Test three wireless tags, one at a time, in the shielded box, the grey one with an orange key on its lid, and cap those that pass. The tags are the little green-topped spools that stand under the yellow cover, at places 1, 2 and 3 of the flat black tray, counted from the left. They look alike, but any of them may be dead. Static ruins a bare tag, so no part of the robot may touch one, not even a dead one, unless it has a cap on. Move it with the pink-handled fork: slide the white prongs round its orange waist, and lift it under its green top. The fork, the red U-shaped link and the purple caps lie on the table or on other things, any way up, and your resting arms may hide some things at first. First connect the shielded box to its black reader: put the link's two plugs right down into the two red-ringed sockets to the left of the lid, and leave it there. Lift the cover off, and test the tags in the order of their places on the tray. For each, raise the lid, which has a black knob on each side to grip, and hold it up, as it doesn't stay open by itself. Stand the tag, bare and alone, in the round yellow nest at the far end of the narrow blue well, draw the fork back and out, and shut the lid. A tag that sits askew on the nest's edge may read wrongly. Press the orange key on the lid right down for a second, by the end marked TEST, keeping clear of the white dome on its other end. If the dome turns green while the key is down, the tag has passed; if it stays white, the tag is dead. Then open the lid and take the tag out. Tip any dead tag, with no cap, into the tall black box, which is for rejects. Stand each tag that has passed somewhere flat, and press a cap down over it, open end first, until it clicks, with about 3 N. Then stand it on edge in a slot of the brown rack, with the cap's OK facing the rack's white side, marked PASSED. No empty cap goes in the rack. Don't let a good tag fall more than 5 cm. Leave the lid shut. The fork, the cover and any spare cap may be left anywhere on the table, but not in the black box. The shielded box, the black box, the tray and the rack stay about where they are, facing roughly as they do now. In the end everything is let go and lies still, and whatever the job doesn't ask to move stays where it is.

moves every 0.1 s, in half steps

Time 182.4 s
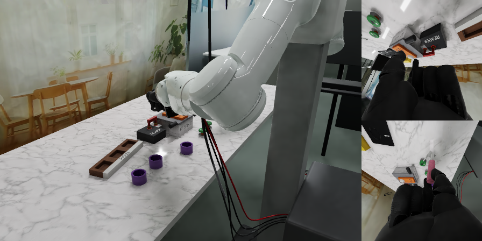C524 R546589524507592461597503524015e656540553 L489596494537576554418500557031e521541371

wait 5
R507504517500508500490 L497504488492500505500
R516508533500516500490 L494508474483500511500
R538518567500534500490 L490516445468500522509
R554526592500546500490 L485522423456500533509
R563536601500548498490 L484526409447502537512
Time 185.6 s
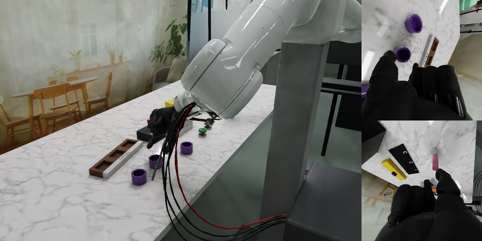C524 R561583553490591461598503481031e674526543 L480610448476591465417500556058e518534368

R514454531
R511468521
R505484508
R502494502
hold
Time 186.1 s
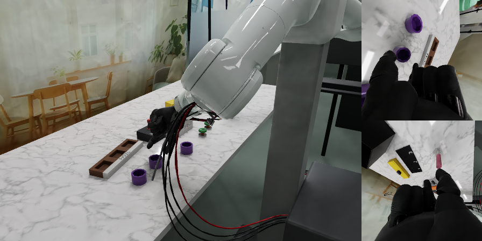C524 R563578557489592462598503481031e676525542 L480610448476591465417500556058e518534369

hold
L498508498496500504500
L498518498489500507500
L500538496477498512500
L498552498471498518500
L502546500477500514500
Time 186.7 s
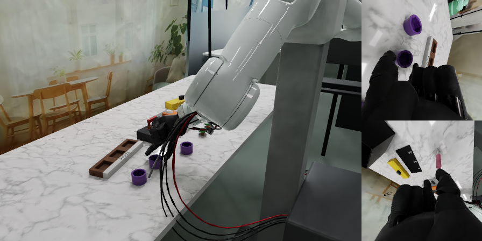C524 R563578557490592462598503481031e676525542 L479617448466581452417499556058e519543375

L502534498483500509500
L500516496492498503484
L502506498496500500484
L500500498500500500493
hold
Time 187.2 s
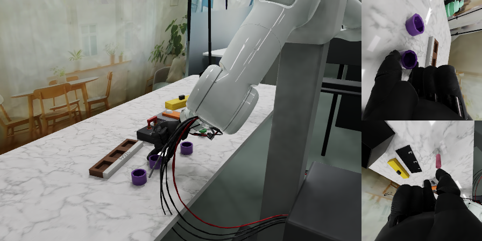C524 R563578557490592462598503481031e676525542 L479620448464577448417500556045e520546378

hold
hold
hold
L500500498500500500482
L500500500500500500482
L500500500500500500488
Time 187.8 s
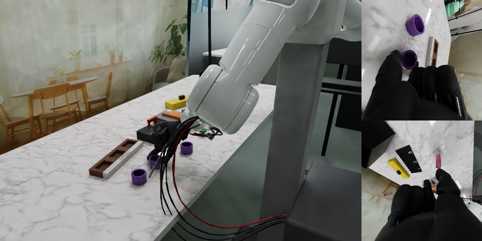C524 R563578557490592462598503481031e676525542 L479620447464577447417500556043e520546378

L500500500500500500488
L500500500500500500488
L500492500504500496490
L498484500511500493490
L498472502527500484490
L500468502542500475490
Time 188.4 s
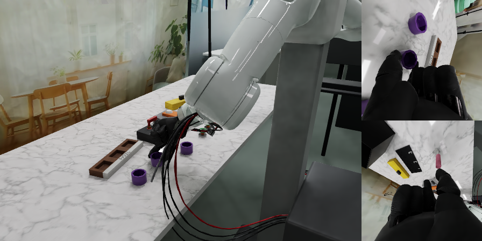C524 R563578557490592462598503481031e676525542 L480617448473587459417501556042e519540372

L502478504552498467490
L505492510559498462490
L505500508559500462490
L504502506559500464490
L504510502559498462490
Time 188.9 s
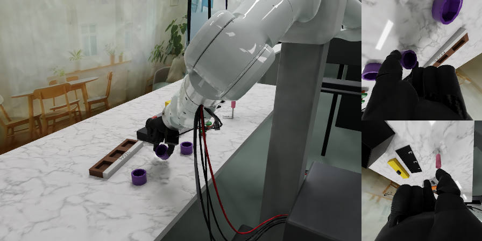C524 R563578557490592462598503481031e676525542 L483616453505600508418500557042e519523360

L504512502557498460490
L502516500555498462490
L502518500555498464490
L500526498546498467490
L496530496538498473490
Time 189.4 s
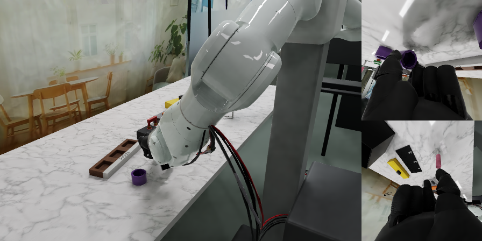C524 R563578557490592462598503481031e676525542 L486619455539573556418500557042e522527360

L494522498525498482490
L494516498515498489490
L496506500508498497514
L496504500e508512503
L500502500500500500496
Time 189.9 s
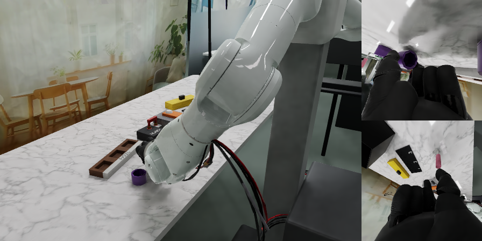C524 R563578557490592462598503481031e676525542 L485622455543564564417499556048e524533363

L500502500500500498492
hold
hold
hold
hold
hold
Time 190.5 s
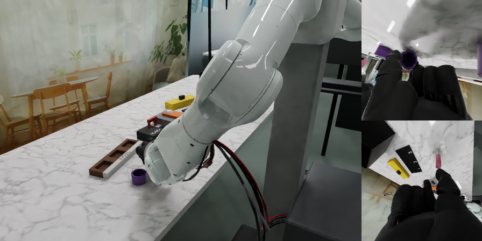C524 R563578557490592462598503481031e676525542 L486622455543564564417500556043e524533363

L498500500500500500517
L498500500500500500517
L498500500500500500509
L500500500
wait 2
L500498502489500509500
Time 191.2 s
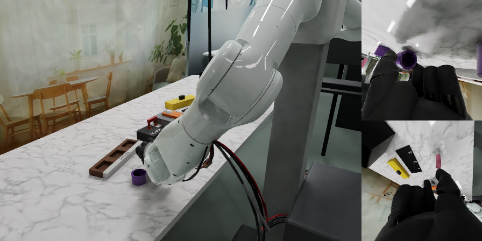C524 R563578557490592462598503481031e676525542 L486622455543564564417500556056e524534363

L502494502477500516500
L506486504454502531500
L508482505435502544500
L515472513431502547500
L517474517428502549500
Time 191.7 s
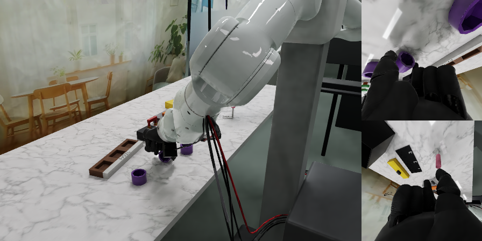C524 R563578557490592462598503481031e676525542 L484621453517596524417501555056e521524360

L517482519437504542500
L514484523460502529500
L513490521460500529500
L505496508466500524500
L515496521460502527500
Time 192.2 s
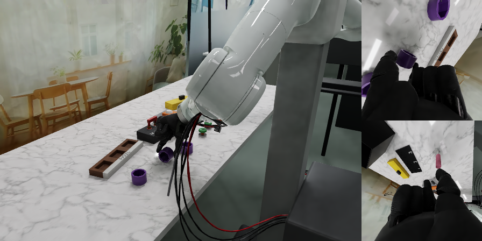C524 R563578557490592462598503481031e676525542 L485618455483595475417499556056e520539371

L504498506437500542500
L515504517450500533500
L513506515469502520500
L504504502483500509500
L504502502e512512507
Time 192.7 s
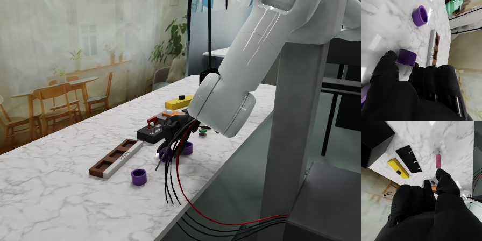C524 R563578557490592462598503481031e676525542 L487618457464577447417500556056e521552386

L498500500e510504497
hold
hold
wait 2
L502504498500488500500
L502506496500474500500
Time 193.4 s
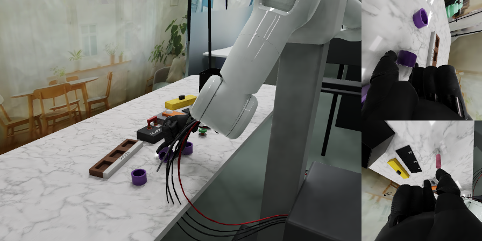C524 R563578557490592462598503481031e676525542 L487618456466577446415500553056e522553386

L500502500502482500485
L496498502502494500485
L496498500500500500493
hold
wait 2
L498498498500500502484
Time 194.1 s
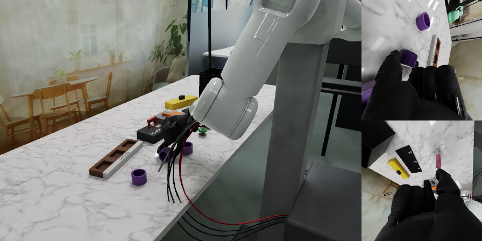C524 R563578557490592462598503481031e676525542 L487619456471577444411500546042e523555389

L498498500500500500484
L500500500500500500489
L500500500500500500489
L500500500500500500489
L500490500506500498490
L500480498510500495490
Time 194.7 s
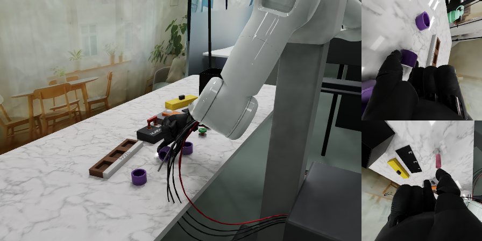C524 R563578557490592462598503481031e676525542 L487618456471579445411500546041e523554387

L506458506525500486490e507480456
L511442517537500480490e506468442
L531438542550502473490
L548444563558504468490
L557464576563504464490
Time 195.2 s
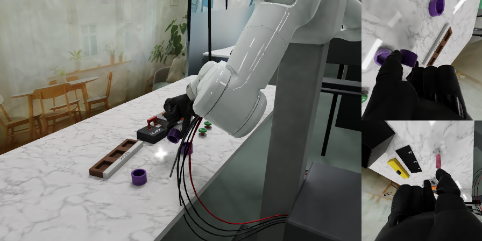C524 R563578557490592462598503481031e676525542 L493607465489597477412502548041e523547376

L557482576563504464490
L557496574561504464490
L557500574559502464490
L555508572559502464490
L557512574561504464490
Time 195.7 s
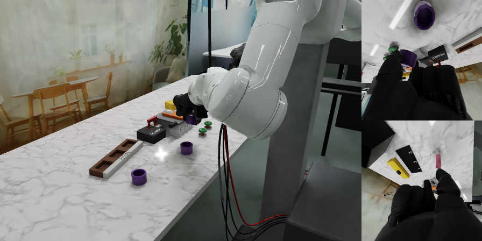C524 R563578557490592462598503481031e676525542 L510603489526589539416501554041e531546370

L556532568557502464490
L556550566555502464490
L537556541534500476490
L519552517515500487490
L507532509506500494490
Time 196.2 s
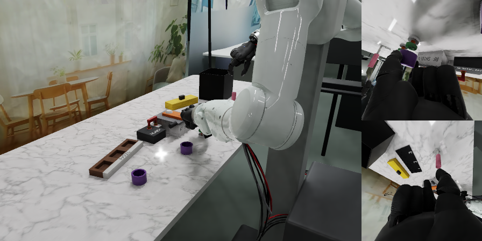C524 R563578557490592462598503481031e676525542 L520613500543564564417499556041e540555374

L502520502
L502508502
L502504502
hold
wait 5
L502502504
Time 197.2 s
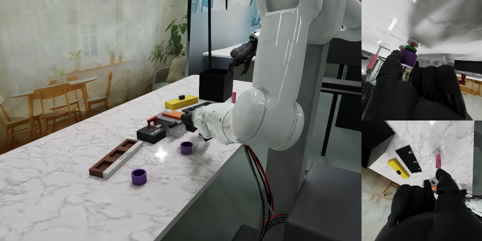C524 R563578557490592462598503481031e676525542 L520614501543564564417500556041e541556376

L503506508
L502506506
L500506502
L500510500
L500514500
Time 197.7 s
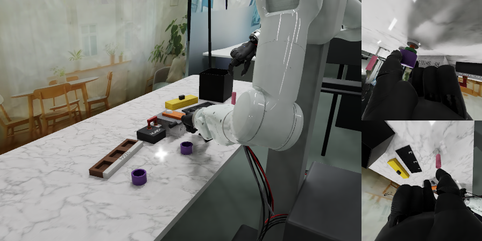C524 R563578557490592462598503481031e676525542 L520616502543563564417499556041e541557377

L500512500
L500512500
L500514500
L500512500
L500512500
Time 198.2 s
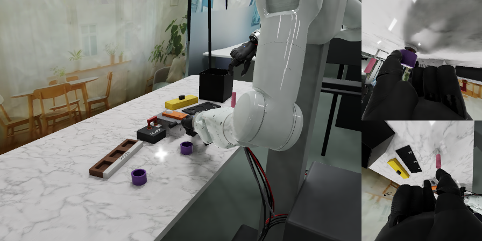C524 R563578557490592462598503481031e676525542 L520619502543564564417500556041e542558378

L500514500
L500514498
L500512500
L500514500
L500514498
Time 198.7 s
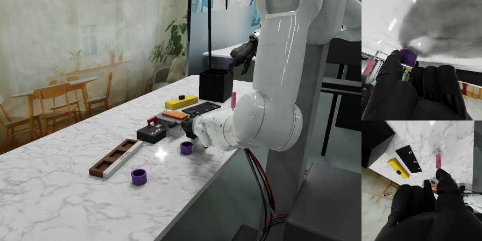C524 R563578557490592462598503481031e676525542 L520622502543563564417499556041e542558379

L500514498
L500514500
L500512500
L500510498
L500510496
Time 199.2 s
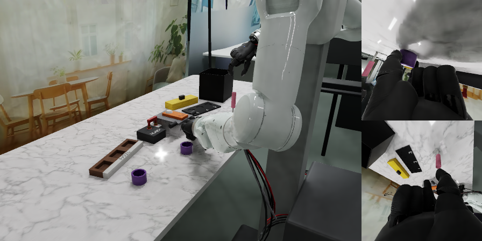C524 R563578557490592462598503481031e676525542 L520623503543563565417499556041e542559380

L500508494
L502508494
L502508494
L502508494
L502508494
L502508494
L500496494
L500484494
L491452491497504508490
L478424493499508514490
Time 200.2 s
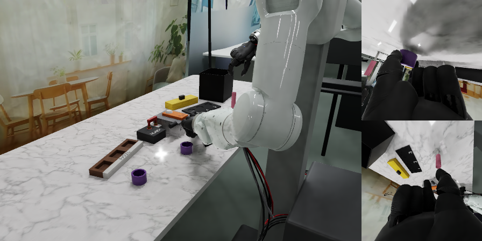C524 R563578557490592462598503481031e676525542 L520619501542566562418498558041e540556377

L455402487494518530490
L437394482489526541490
L419400478489530549490
L415418476488534553490
L408448472484538559490
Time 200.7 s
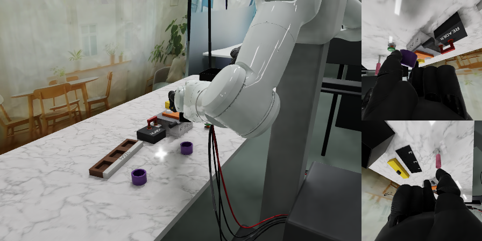C524 R563578557490592462598503481032e676525542 L506600496530583547437480575041e527545370

L400468471484538563490
L396486469482538563490
L398494467482540563490
L396494467482540563490
L396496465480540563490
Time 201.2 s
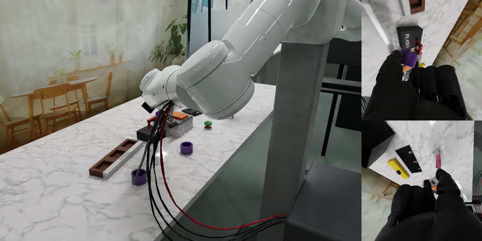C524 R563578557490592462598503481032e676525542 L479597487486595526491472596041e515535371

L398506465480538563490
L400516467482538563490
L406540468482536559490
L408560470482536557490
L437562480487526537490
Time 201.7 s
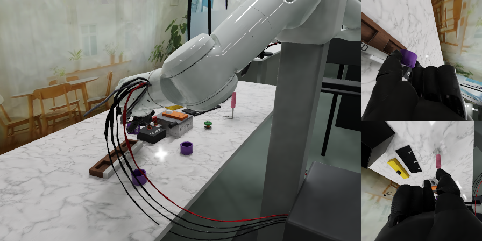C524 R563578557490592462598503481032e676525542 L457604479447581523531493595041e509533376

L461554487493514522490
L484534497497506510490
L496520500
L500506504
hold
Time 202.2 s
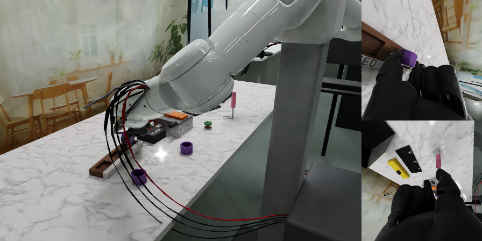C524 R563578557490592462598503481032e676525542 L452613477441577524537500593041e508535380

L502498502
L500496502
L500496502
hold
L502502502
L502506502500502500490
L502514502
L500520500
L500514500500500500514
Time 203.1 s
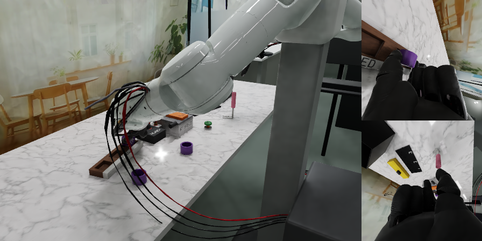C524 R563578557490592462598503481032e676525542 L452615478441577525538500592041e508536381

L500508498
L502502500500500498496
L502502500500500498490
L500502500500500500495
hold
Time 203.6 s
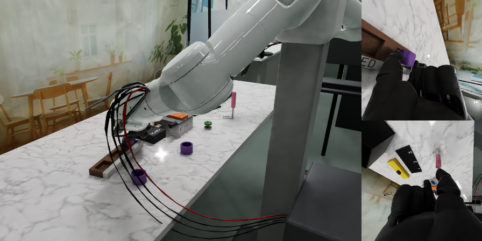C524 R563578557490592462598503481032e676525542 L452615478441577525538499592041e508537381

hold
hold
L500502498500500500513
L500502498500500500513
L500502498500500500507
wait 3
L502488500
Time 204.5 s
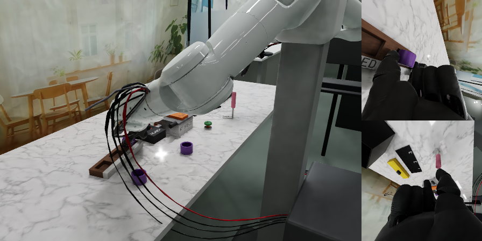C524 R563578557490592462598503481032e676525542 L452615478441577525538499592049e508536381

L504476498
L506452498
L506434496
L504440498
L502456500
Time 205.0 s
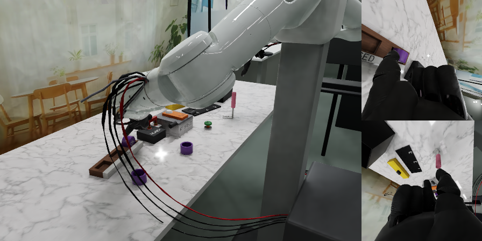C524 R563578557490592462598503481032e676525542 L454606477442577525538499592049e508532376

L500476500
L498488500
L498494500
L498496502
L498496500
L498496500
hold
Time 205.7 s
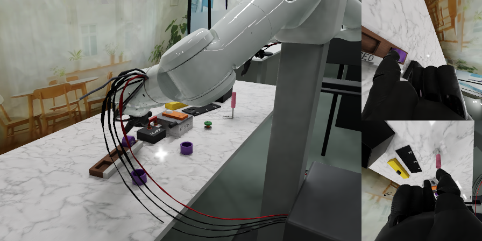C524 R563578557490592462598503481032e676525542 L454603477441577525538499592049e509530374

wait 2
L516502499500496500500
L530504496500490500500
L573512491500482498500
L603516487500476498500
L631520487498474498506
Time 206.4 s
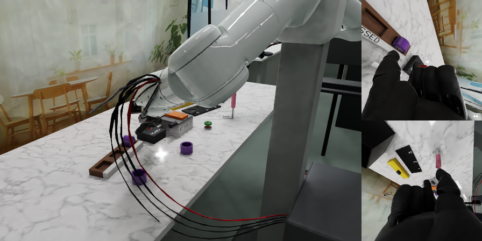C524 R563578557490592462598503481032e676525542 L464603476437576517525499597049e512528369

L635522487498472498506
L641522488500472496506
L639520487500470494500
L637520489500472494500
L631518491502474496500
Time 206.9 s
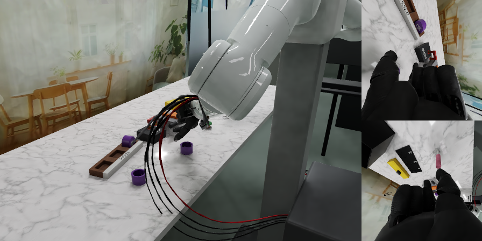C524 R563578557490592462598503481032e676525542 L496607471434575496494500600056e521534366

L599516495502482496500
L570514497500488494500
L532506498500494498500
L518504501
L506502502
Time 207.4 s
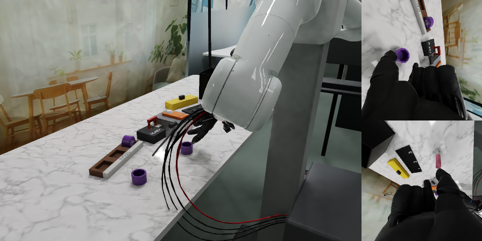C524 R563578557490592462598503481032e676525542 L507609470436576491486500599056e526540367

L504502502
hold
hold
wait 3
L496510500
L492520499
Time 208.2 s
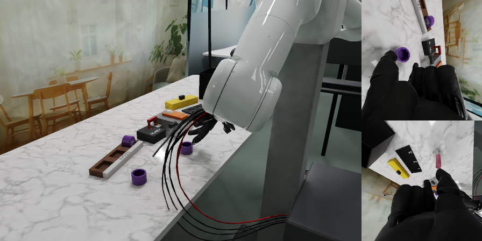C524 R563578557490592462598503481032e676525542 L508610471436577492486499599056e526541367

L486538499
L480548499
L482542497
L486530499
L492514501500500500486
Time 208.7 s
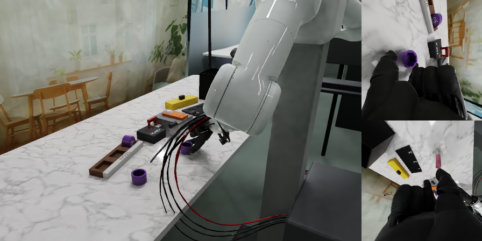C524 R563578557490592462598503481032e676525542 L504620470436577491486500599054e527543369

L496504502500500500486
L498500502500500500494
hold
hold
hold
hold
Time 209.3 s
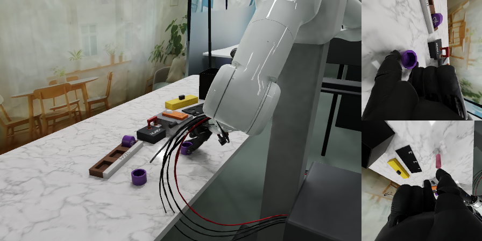C524 R563578557490592462598503481032e676525542 L504620470436577491486500599045e527543369

L500500500500500500482
L500500500500500500482
L500500500500500500489
L500500500500500500489
L500500500500500500489
L498494500503500490490
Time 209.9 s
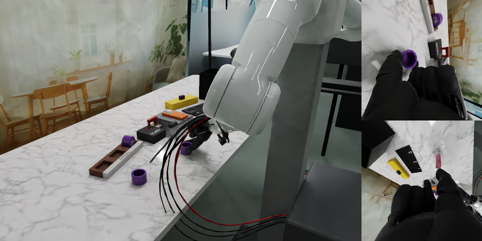C524 R563578557490592462598503481032e676525542 L504620470438578492486500599041e526542369

L498488500503500480490
L492478497507498458490
L488472499512496441490
L476476498519492431490
L474488498521486425490
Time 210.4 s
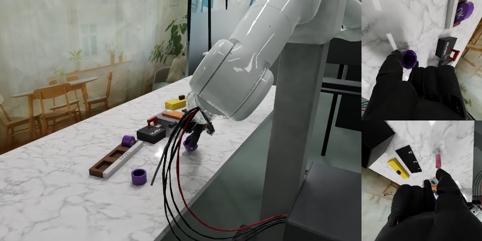C524 R563578557490592462598503481032e676525542 L506617471486599500482497598041e521534365

L470500492519484425490
L472504492519484423490
L472508492517484423490
L474510494519484423490
L480518497519488433490
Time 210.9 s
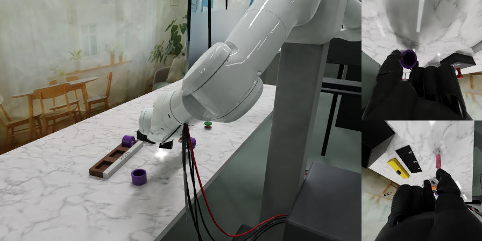C524 R563578557490592462598503481032e676525542 L504618470554582520468498595041e518536370

L482528497516492445490
L490526499511496463490
L492520499506498476490
L496508500503500490514
L496504500500500498506
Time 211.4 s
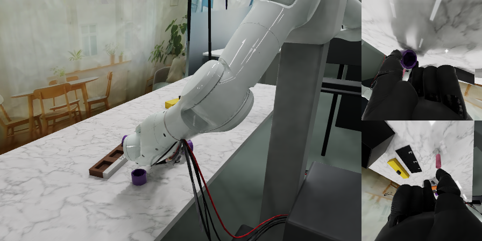C524 R563578557490592462598503481032e676525542 L502621469572564527466500594043e518545379

hold
hold
hold
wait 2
L502500500500500500517
L502500500500500500517
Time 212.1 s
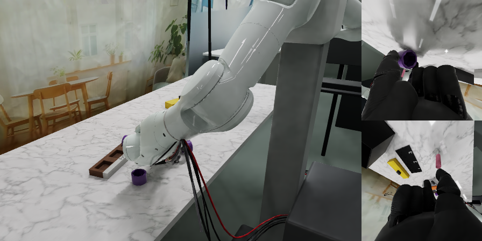C524 R563578557490592462598503481032e676525542 L502622469572564526466500594049e518545379

L500500500500500500508
hold
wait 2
L502498500495500514500
L502496500490500525500
L504486500483500551500e498442444
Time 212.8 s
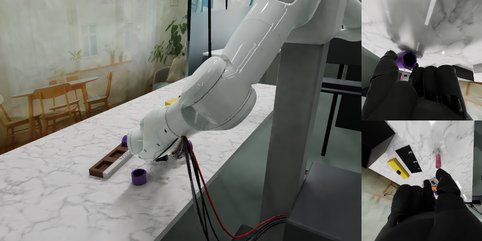C524 R563578557490592462598503481032e676525542 L501622470561576523465500594056e518541375

L506482500475500574500e498430438
L520476501470504582500
L528476506470504582500
L528480508470504582500
L528486508470502582500
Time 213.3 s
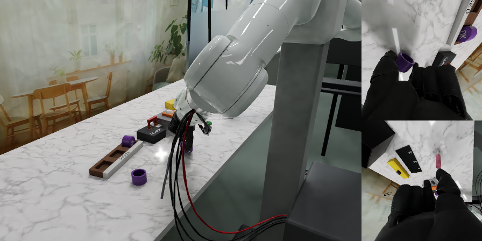C524 R563578557490592462598503481032e676525542 L500619469487599495465500594056e520534366

L527492510473502578500
L531498510475502574500
L526504508480500553500
L524510504486500531500
L508506499493500516500
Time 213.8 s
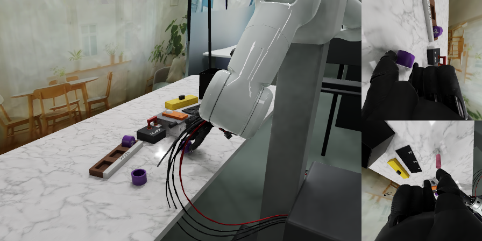C524 R563578557490592462598503481032e676525542 L503617470441578479466499594056e526547374

L506506498
hold
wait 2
L498504498500498502500
L498506498500494500500
L500504498498496500485
